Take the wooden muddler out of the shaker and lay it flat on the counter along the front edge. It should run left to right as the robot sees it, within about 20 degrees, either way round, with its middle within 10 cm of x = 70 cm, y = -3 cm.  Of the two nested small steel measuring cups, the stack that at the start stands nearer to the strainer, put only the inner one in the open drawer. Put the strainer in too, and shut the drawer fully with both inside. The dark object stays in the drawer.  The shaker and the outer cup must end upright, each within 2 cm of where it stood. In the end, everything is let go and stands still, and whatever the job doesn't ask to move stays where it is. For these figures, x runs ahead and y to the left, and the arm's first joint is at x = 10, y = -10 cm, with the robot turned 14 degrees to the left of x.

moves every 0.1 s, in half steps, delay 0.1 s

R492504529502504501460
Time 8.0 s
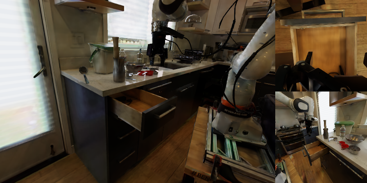C521 R527533431501597477427485433086e627437391

R485506558506508502460
R479508581508512502462
R476508601508514500472
R472508608508514500482
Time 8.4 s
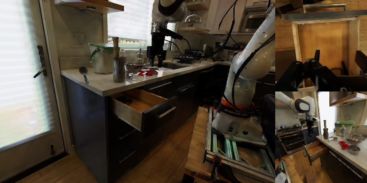C521 R526535437499598479425485435058e625437392

R470508608508514500492
R468508607508514500500
R467510609510514501500
R468508605510512501500
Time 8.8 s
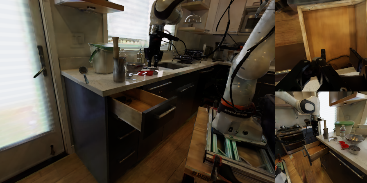C521 R522536451496599483421487440045e619436396

R465510604509512498500
R462512606509514498500
R459512603509514498500
R454516604508514500500
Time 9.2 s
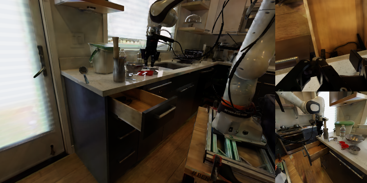C521 R518538464494599488418488444045e611437402

R449520602508514500500
R450520598508512500500
R442524595509512498500
R439524592507512498500
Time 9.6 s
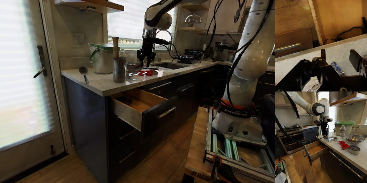C521 R512541477493599491415489448045e603439408

R439524585507510498500
R453518568504508499500
R459516562504508499500
R465512555504508499500
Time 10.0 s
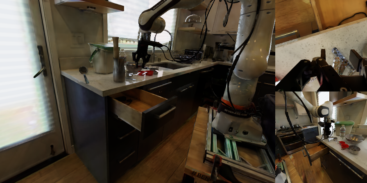C521 R504545486492600494413490451045e595442415

R466508551504506499500
R469506546504506499500
R475506541504506499500
R480504538504506499500
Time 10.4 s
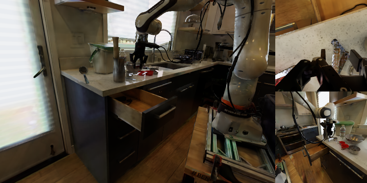C521 R500547490492600495413491452045e590445418

R483504535504506499500
R483502535
R485502533
R486502531
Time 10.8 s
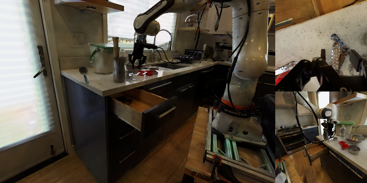C521 R497549493492600496412491454045e588446420

R491500529
R494498523
R497496520
R497496518
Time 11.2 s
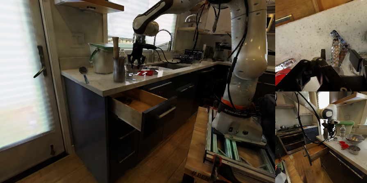C521 R496549495492600496412491454045e586447421

R498496516
R500496516
R500496515
R500498508
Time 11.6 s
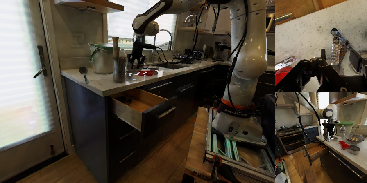C521 R496549496492600497411491454045e586448421

hold
hold
R503500497
R503498497
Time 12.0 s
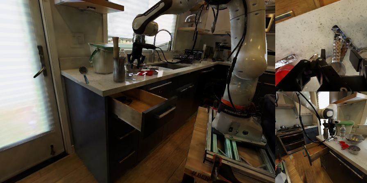C521 R496549497492600498411492455045e586448422

R503498495
R501498496
hold
hold
hold
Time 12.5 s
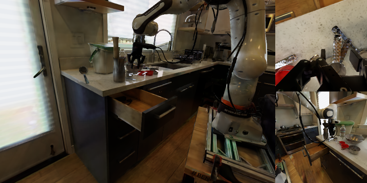C521 R496549497492600497411492455045e586448422

R495516495500498500488
R492530492500498500488
R490542491500498500491
R486544490
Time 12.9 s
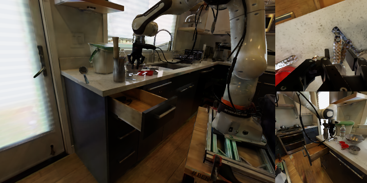C521 R496550497493600497411492455032e585449422

R485538494501496502500
R486532496
R488526499503498505500
R490524499503498505500
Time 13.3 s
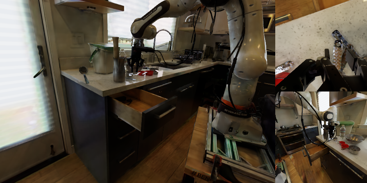C521 R495555496495600496411493454032e583450423

R490526499503498505500
R490526497503498505500
R490524497503498505500
R493518496503498505500
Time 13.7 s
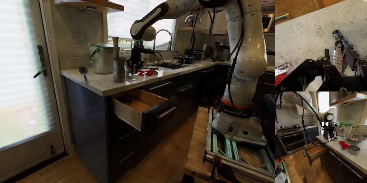C521 R495558496495600496411494454032e582451424

R493514496503498505500
R495510497502498507500
R495508497502498507500
R495508495502498507500
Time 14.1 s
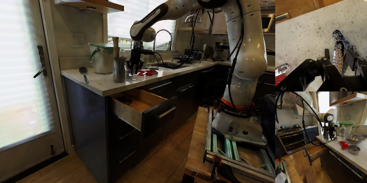C521 R494559496495600496411494454032e581451424

R495508495503498505500
R498506493
R500502494
R500498494
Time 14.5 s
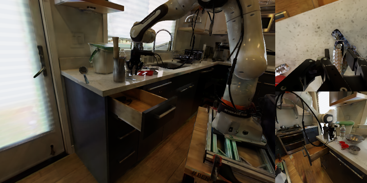C521 R494560496493600497412493454032e581451424

R501494496
R501492496
R503492497
R503494497
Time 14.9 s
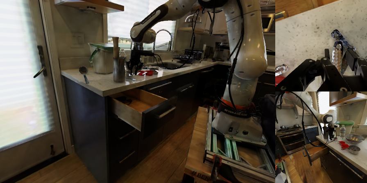C521 R493560496493600498412492453032e582451424

R502498499
hold
hold
hold
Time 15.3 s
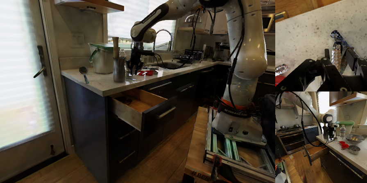C521 R494560495492600497412492453032e582451423

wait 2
R499504502
R499506502
R499506502
R499504502
R499504502500500500468
R499504502500500500468
R499504502500500500472
R499504502500500500482
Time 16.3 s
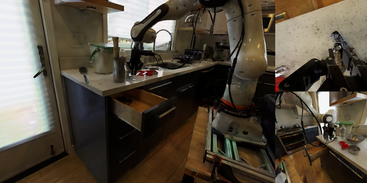C521 R494560495493600497412492453018e582451423

R499504504500500500483
R499504504500500500483
R499504502
R499504502
R499504502
R499504502
R499492502
R499482502
R499466502
R499450502
R498426501
R501410498
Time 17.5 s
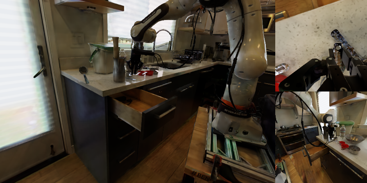C521 R493558496492600498412492453018e582450423

R503422495
R506442493
R508464494
R508478494
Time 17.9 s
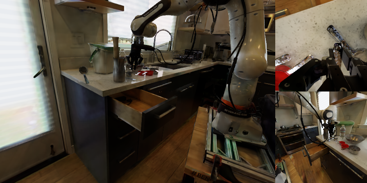C521 R493551496491600498412491453018e584449422

R507480496
R505480497
R504484499
R504490501
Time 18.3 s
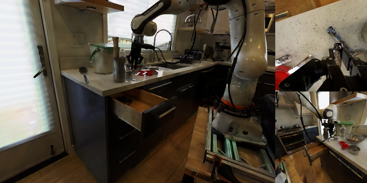C521 R493549495492600497412491453018e585449422

R504496501
hold
hold
hold
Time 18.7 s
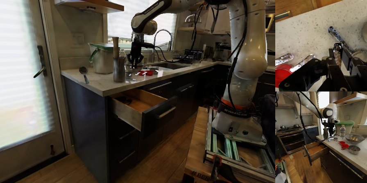C521 R494547495492600497412492453018e585448421

hold
hold
hold
hold
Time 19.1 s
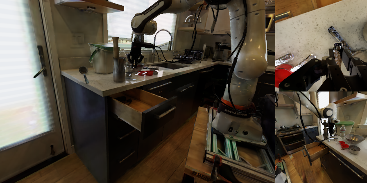C521 R494548495493600497412492453018e585448421

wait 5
R518502478501500502490
R537502454503502503490
R553500433507502504490
R546494442507502506490
R551490433509500506490
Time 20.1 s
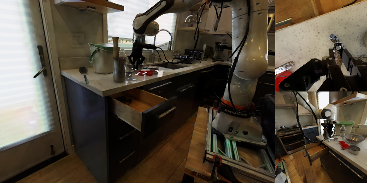C521 R497549491493600498412493454018e588446419

R556490428508500508490
R562494421508502508490
R548494436508502508490
R545494431508502508490
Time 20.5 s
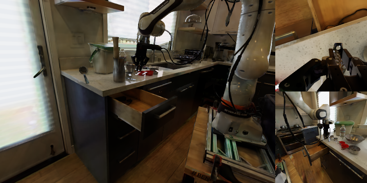C521 R504549481492600500412493454018e596441412

R542496424508500508490
R544498412509500506490
R542500403511500507490
R538500400510502509490
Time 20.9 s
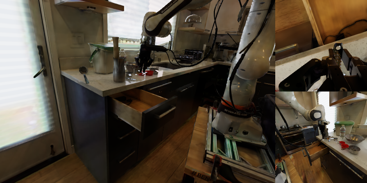C521 R509550471491600502412493454018e604438406

R537502398510502509490
R529498429508500508490
R527512435508500508490
R524526438508502508490
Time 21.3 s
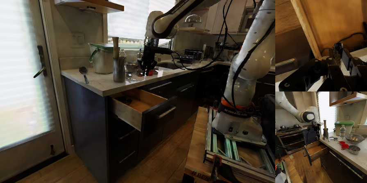C521 R514551457490599505412494454018e613437399

R526540432508502508490
R521558437506500508490
R517568449506500508490
R514576460507500506490
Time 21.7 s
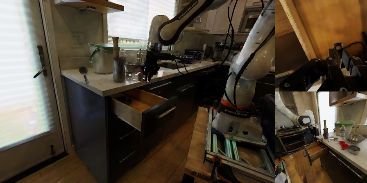C521 R517558448488599507411493454018e615436397

R508584475505500505490
R502592486
R495598495
R492574500
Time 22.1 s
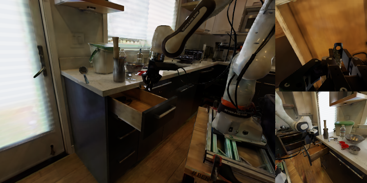C521 R519571443487599509412493454018e612437398

R491576504
R488578505
R490582508
R492570508
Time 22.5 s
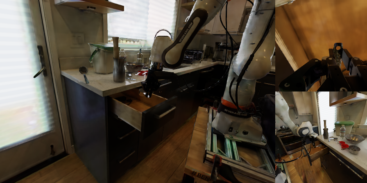C521 R519582442487599509412493454018e602438403

R494564509
R491554510
R489546512
R488540513
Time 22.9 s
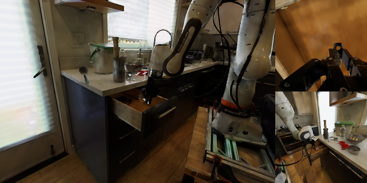C521 R520592441488599509412493453018e594441408

R486534515
R484528514
R482524512
R483522510
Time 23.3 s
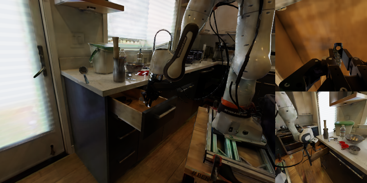C521 R521597442488599509412493454018e589443411

R483522508
R483522508
R483516508
R483510508
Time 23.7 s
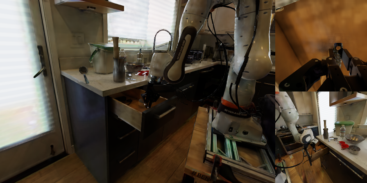C521 R520600442488599509412493454018e587445412

R485504511
R485500511
R488500507
R493500504
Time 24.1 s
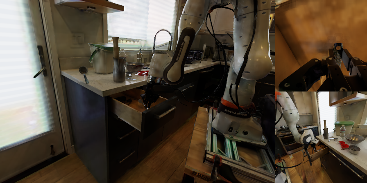C521 R519600443487599509412492454018e585446413

R496500501
hold
hold
hold
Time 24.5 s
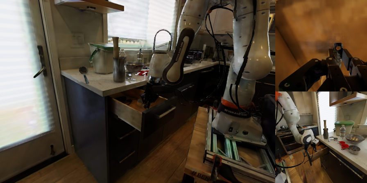C521 R518601443486599509412492454018e584446413

R502500501500502500519
R502500501500502500519
R502500501500500500519
R502500499500500500510
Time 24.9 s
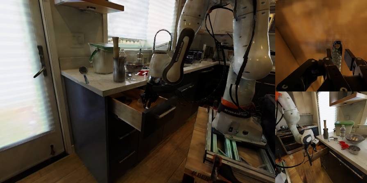C521 R518601443486599510411492454031e584446413

hold
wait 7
R502452499
R502404499500498500500
R504358499499484496500
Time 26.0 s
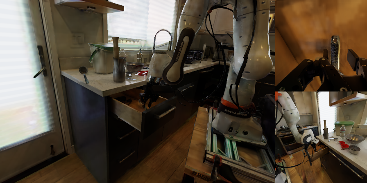C521 R518599443485598510411491455037e586445412

R511326499500472492500
R517360498500474494500
R517358498500468494500
R518360501498462491500
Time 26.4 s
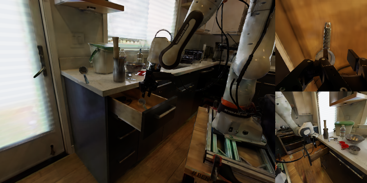C521 R516580444486599509416493447037e601439404

R509362521497454489500
R497360543495448488500
R487392565495450488500
R478426575495452488500
